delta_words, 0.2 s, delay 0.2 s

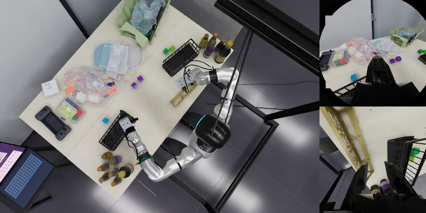R 148 1283 362, -18 98 11, -52 -19 84, 38. L -207 1200 163, -46 20 86, 88 0 47, 0. Camera 1410, 0 99 16, 100 0 0

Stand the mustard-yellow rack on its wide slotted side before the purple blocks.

R right 15 down 9 near 48 tipaway 2 ccw 8 tipright 3 open 2 L right 0
